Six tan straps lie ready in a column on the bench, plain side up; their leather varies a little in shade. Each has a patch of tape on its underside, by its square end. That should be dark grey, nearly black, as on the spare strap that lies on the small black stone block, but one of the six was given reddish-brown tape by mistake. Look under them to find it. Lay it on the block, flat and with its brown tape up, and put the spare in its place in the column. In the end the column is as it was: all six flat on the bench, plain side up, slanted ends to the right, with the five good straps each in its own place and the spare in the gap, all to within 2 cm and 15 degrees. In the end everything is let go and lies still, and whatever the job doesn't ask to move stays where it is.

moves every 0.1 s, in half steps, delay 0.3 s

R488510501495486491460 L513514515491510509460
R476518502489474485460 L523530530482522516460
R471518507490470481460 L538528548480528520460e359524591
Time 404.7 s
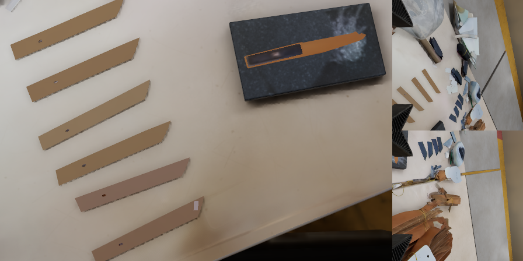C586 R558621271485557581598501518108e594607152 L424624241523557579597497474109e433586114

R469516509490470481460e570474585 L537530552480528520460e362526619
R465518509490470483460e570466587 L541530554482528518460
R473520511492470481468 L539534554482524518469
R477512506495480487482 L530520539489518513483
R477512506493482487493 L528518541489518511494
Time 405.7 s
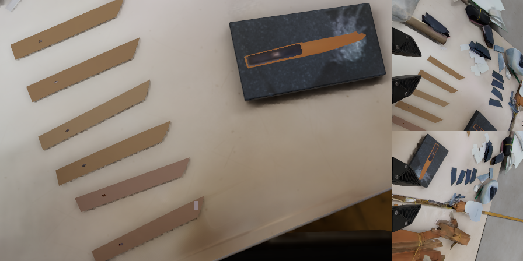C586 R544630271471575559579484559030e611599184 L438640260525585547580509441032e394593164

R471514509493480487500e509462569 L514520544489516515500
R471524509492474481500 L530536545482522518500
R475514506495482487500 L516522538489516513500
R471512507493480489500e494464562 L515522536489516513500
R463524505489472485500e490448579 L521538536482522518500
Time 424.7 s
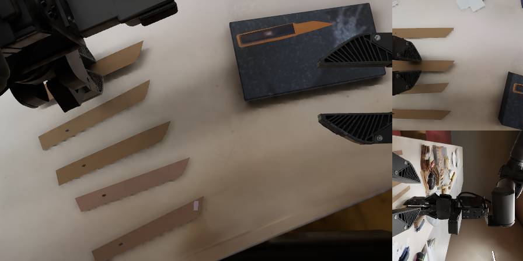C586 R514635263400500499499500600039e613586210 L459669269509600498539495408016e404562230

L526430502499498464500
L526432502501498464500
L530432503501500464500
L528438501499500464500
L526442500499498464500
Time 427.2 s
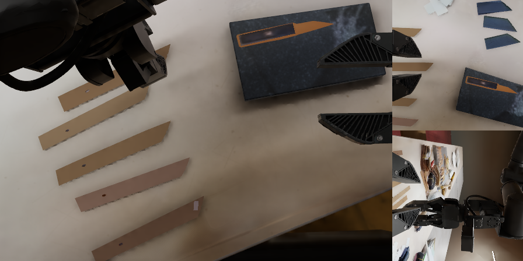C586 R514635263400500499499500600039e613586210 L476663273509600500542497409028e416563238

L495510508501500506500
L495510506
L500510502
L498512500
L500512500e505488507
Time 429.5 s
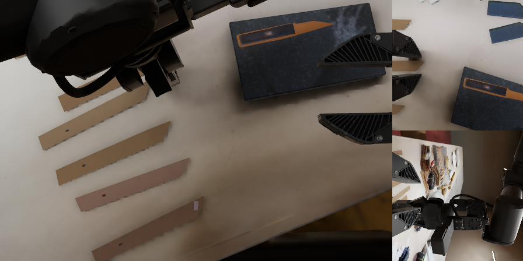C586 R514635263400500499499500600039e613586210 L477674273500600500542500409028e425563242

hold
L500502500500500500483
L500502500500500500483
L498502500500500500487
L498502498500500500494
L498502498500500500495
L498502498500500500495
L498502498500500500505
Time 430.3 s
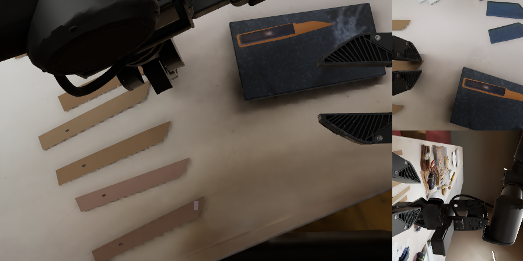C586 R514635263400500499499500600039e613586210 L477674273500600500542500409016e425563242

L498492500
L498480500
L500454500499500486500
L506434505499500468500
L501426506500500462500
L504424500499500464500
L508426499499500464500
L508426499499500464500
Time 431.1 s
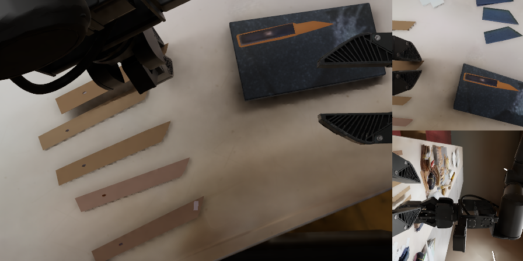C586 R514635263400500499499500600039e613586210 L478665272515599498541492409016e415558238

L506430499499498464500
L508432499500498462500e441502442
L506438497499500464500e449508443
L507444495497500464500
L507448495497498464500
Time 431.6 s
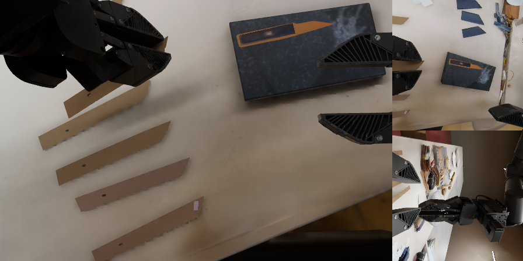C586 R514635263400500499499500600039e613586210 L480647271547588496536477410016e397553226

L502454498499498464500
L500474500500498478500
L496496504
L500496502
L500496504
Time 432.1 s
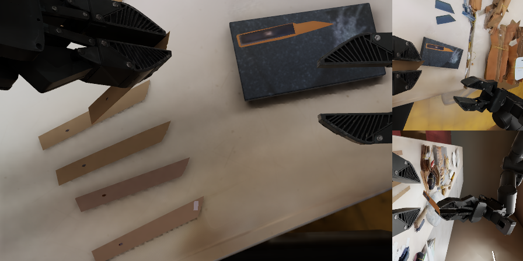C586 R514635263400500499499500600039e613586210 L482634269573569495527465410016e387554214

L500496504
L500496504
L500496502
hold
hold
hold
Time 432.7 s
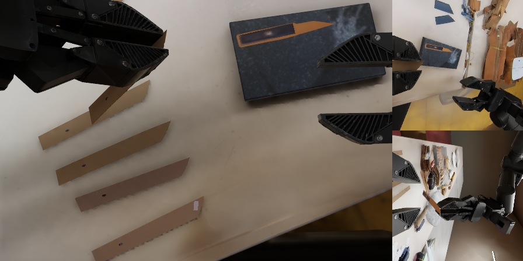C586 R514635263400500499499500600039e613586210 L482634269574567495527465410016e387555214

hold
L492522503500502516500
L483544506503502532500
L483554506503502536500
L479560506503504536500
L477564508503504536500
L477566510503502536500
L477568508503502536500e546526543
L477568506503502536500e552532541
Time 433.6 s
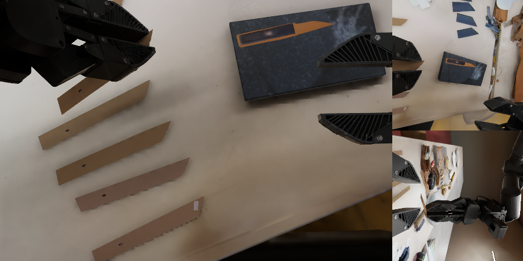C586 R514635263400500499499500600039e613586210 L476646272552586497535476409016e393554222

L484566504501502536500
L487562505501502536500
L490558501503502536500
L492556495503502536500
L499540494500502520500
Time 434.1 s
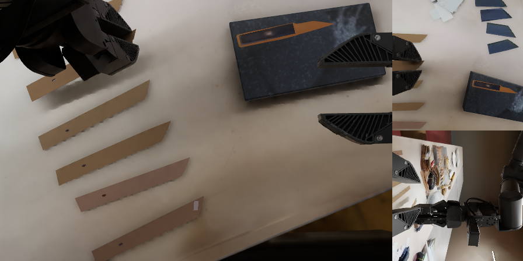C586 R514635263400500499499500600039e613586210 L470661274523597499539490409016e404559232

L505524494
L496512500498500502514
L500506496498500502512
L500502500500500502509
hold
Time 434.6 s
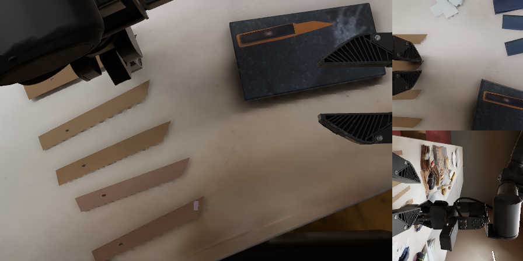C586 R514635263400500499499500600039e613586210 L468672275501600501540501408017e418565238

hold
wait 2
L500490498
L500478498
L490470477500498498500
L476470454502494498500e452484479
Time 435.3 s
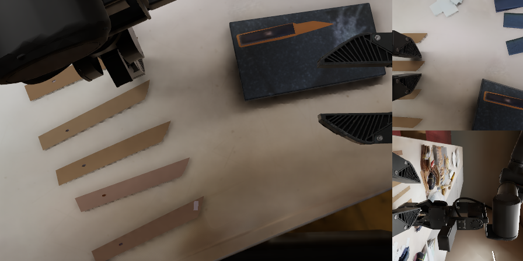C586 R514635263400500499499500600039e613586210 L468673275500600500540500408027e418565238

L475478449e456484480
L478490458500498500500
L480500462500496500500
L483504464
L489504471e483490490
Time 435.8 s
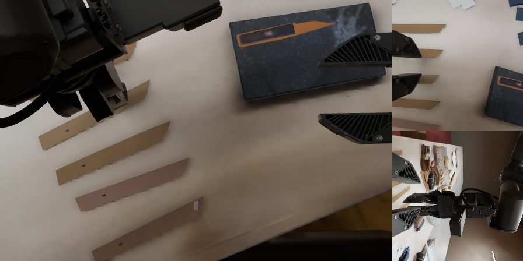C586 R514635263400500499499500600039e613586210 L465667266500600501542501409027e411562235

L492502475500498500500e488484497
L488500483
L493506493
L498510498
L498512498
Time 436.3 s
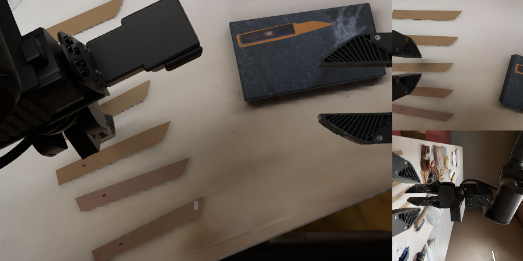C586 R514635263400500499499500600039e613586210 L461667259500600501545500410027e406561232

L498512498
L500512498e505492507
L500514498e505490507
L496508502
L496502502
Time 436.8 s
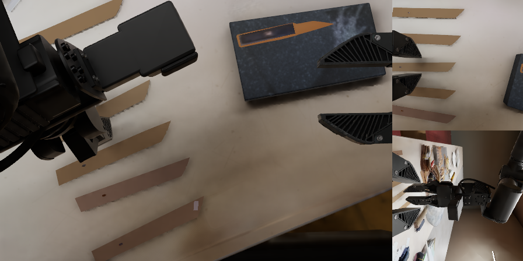C586 R514635263400500499499500600039e613586210 L461670258500600501545500411027e406562232

hold
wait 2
L500506500
L500510498
L500512498
L498512496
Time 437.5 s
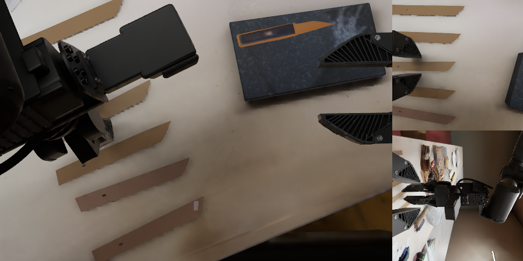C586 R514635263400500499499500600040e613586210 L461671258500600501545501411027e406561233

L498512496
L498512498
L500508498
L500504498
hold
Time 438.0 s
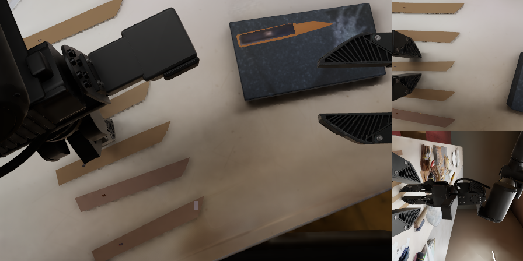C586 R514635263400500499499500600040e613586210 L461673258500600501545501411027e407562233

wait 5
L500502498500500500484
L500502498500500500484
L500502500500500500488
L498500502500500500495
hold
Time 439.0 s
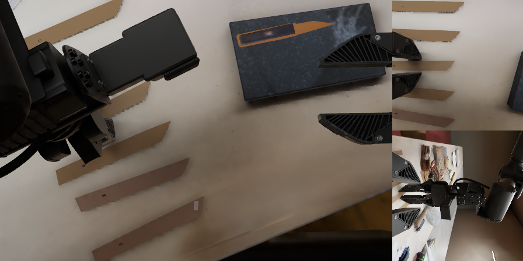C586 R514635263400500499499500600040e613586210 L461674258500600500545500411020e407562233

hold
hold
L498492502500498500506
L498482502
L504460504502500484500
L512444505503500468500
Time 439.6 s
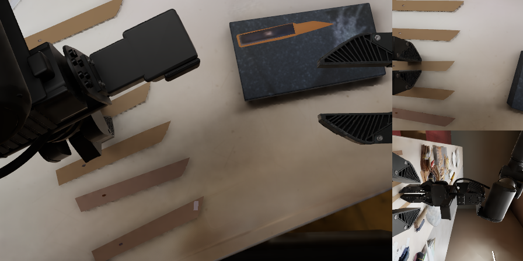C586 R514635263400500499499500600040e613586210 L461674257500600500545500411015e406561232

L513434507503500464500
L522432504504500462500
L526430506504500462500
L526430504503500464500
L529432507503498464500
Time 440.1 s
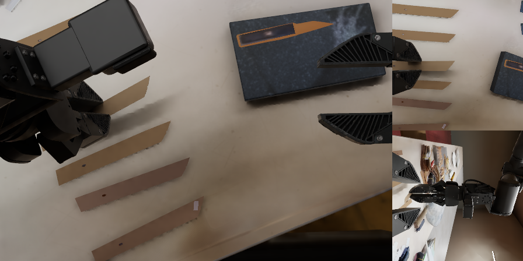C586 R514635263400500499499500600040e613586210 L463662258522598500544491411015e395556223

L529434507503498464500e465502440
L527438507503500464500e469506443
L530442503502500462500
L524450502502498462500
L518456504503498464500
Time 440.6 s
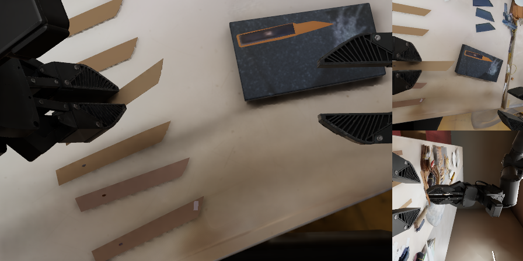C586 R514635263400500499499500600040e613586210 L470647259550586502540480410015e384553210

L504480502502498482500
hold
hold
hold
L490520499498500516500
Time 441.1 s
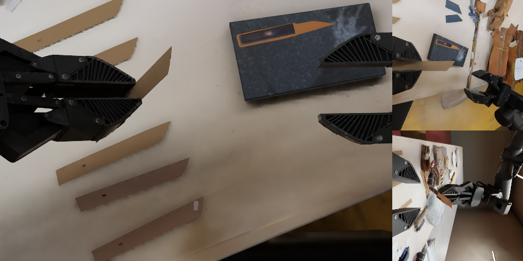C586 R514635263400500499499500600040e613586210 L476635259574568504532471410015e380553200

L480542498499500530500
L482546496499502534500
L478552496499502536500
L478556496499502536500
L476560494497502536500
L474562496497502536500
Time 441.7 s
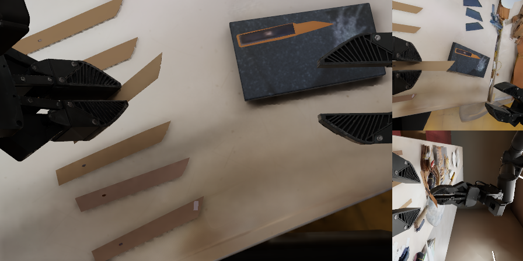C586 R514635263400500499499500600040e613586210 L471644259557582504539477411015e382554206

L474562496499502536500e542534548
L478562494497500536500e548542549
L487558493497500534500
L490554497497502534500
L494550497497500536500
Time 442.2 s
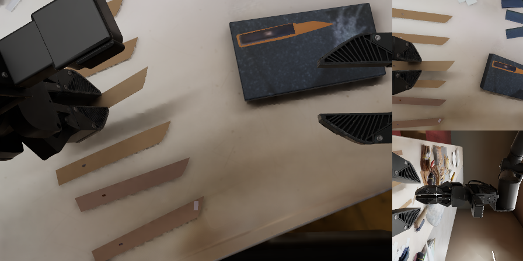C586 R514635263400500499499500600040e613586210 L463661259525597502544491411015e392559219

L500534498498500520500
L506520499
L498508502500500500514
L500504498500500500510e503490506
L502502498500500500507e503490506
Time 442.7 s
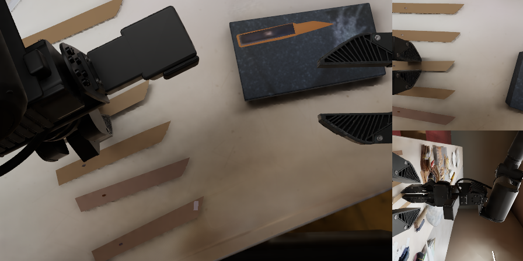C586 R514635263400500499499500600040e613586210 L461672258500600500545500411015e406567230

hold
hold
hold
hold
L502486500
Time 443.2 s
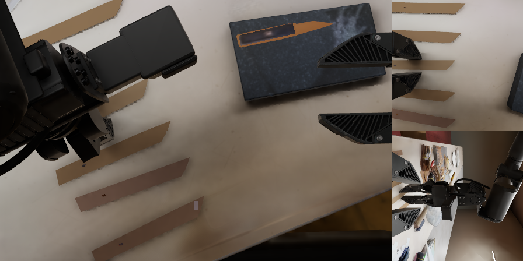C586 R514635263400500499499500600040e613586210 L460673258500600500545500411024e406566230

L500474500
L512468483500504500500
L519466466502506500500
L522482462500508498500e498484504
L515498469500506498500e501484506
L506504474500506502500
L510504479
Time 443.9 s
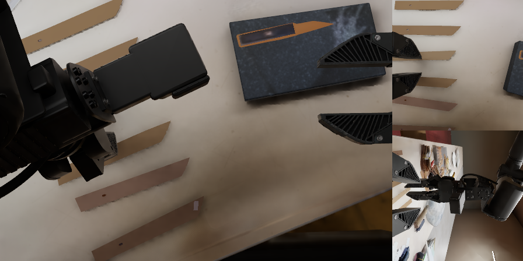C586 R514635263400500499499500600040e613586210 L463667253500600501543501410024e405564231

L507502487
L503508490
L503510494e503490506
L500512496e503488506
L496510500
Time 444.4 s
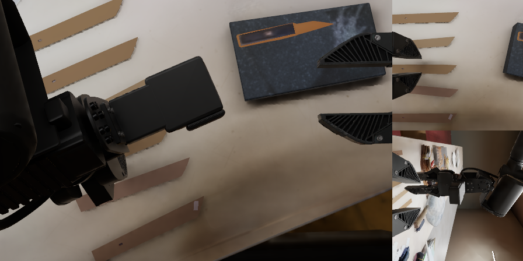C586 R514635263400500499499500600040e613586210 L465667249500600501540501408024e406563232

L498512500
L500512500
L500508498
L500504498
hold
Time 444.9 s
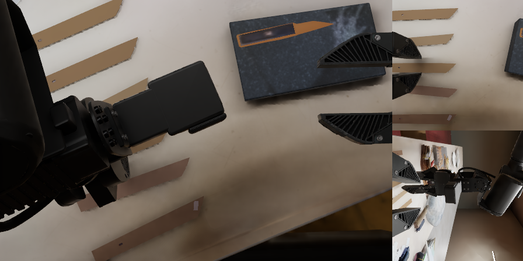C586 R514635263400500499499500600040e613586210 L465670249500600501540501408024e407562232

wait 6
L500506498
L500510496
L500512496
L500510498
L500506498
L500506498
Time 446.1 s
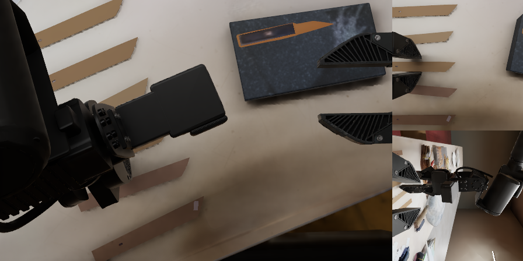C586 R514635263400500499499500600040e613586210 L466672248500600501540501408024e407563232

L500508500
L500506500
hold
hold
hold
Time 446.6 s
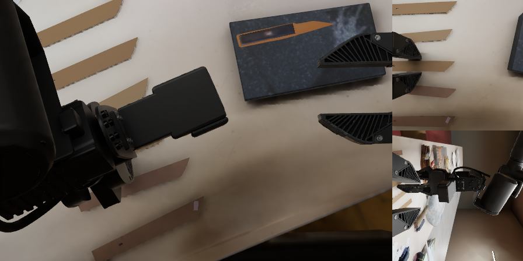C586 R514635263400500499499500600040e613586210 L466674248500600500540500408024e407564232

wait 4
L500504498500500500487
L500504498500500500487
L498502500500500500490
L496502500500500500495
L496500500
hold
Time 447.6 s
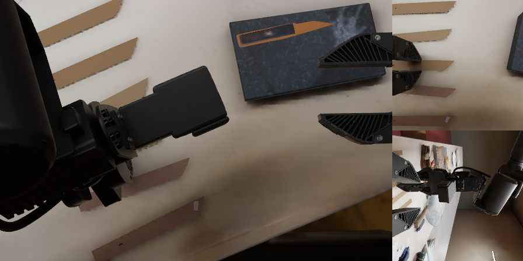C586 R514635263400500499499500600040e613586210 L466674248500600500540500408016e407564232

L496492500500500500506
L496482500
L504462502504500484500
L511444507507500469500
L513434509508498463500
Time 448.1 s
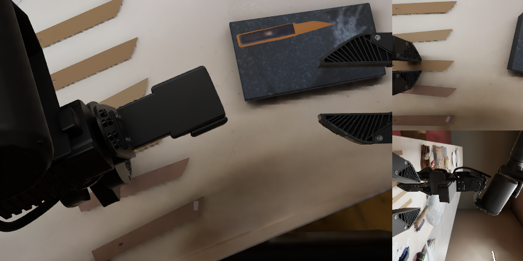C586 R514635263400500499499500600040e613586210 L466673248500600500540500408016e406563231

L519430508506500462500
L523428510506500462500
L527428513508498463500
L529432515507498465500
L531434513505500464500
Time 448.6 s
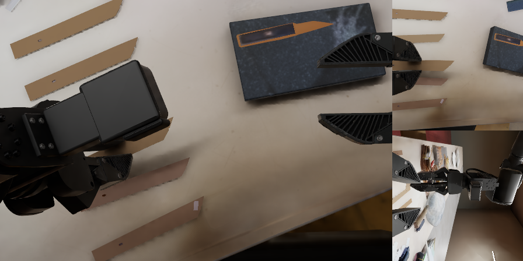C586 R514635263400500499499500600040e613586210 L470659248529596503538491408016e391557218

L529436513508500463500e468502435
L525440512508498463500e474504437
L522450506504498462500
L518456506505498464500
L504480504504498482500
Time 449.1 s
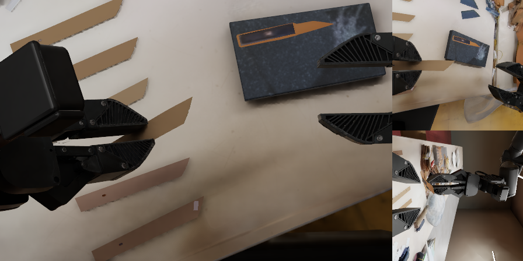C586 R514635263400500499499500600040e613586210 L478642252560580508534484407016e381554202

hold
hold
hold
L488522499496500516500
L478542498495500532500
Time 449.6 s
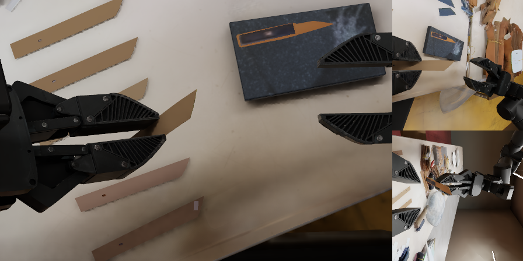C586 R514635263400500499499500600040e613586210 L481635252574567511531481407016e378554195

L480546496497502536500
L480548496497502534500
L476554494497502534500
L472558495497500536500
L473562493494500538500
L473562493494502538500e547536559
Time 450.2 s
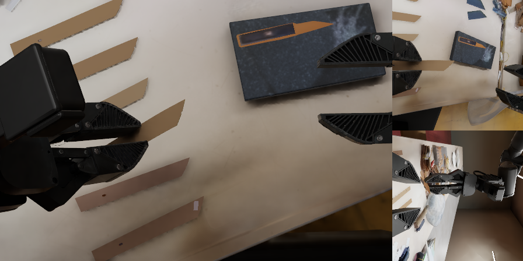C586 R514635263400500499499500600040e613586210 L475648251552585507536486408016e382555205

L476560494495502536500e553544557
L485556493495500534500
L490552497495500536500
L494548499495500536500
L500534502496500520500
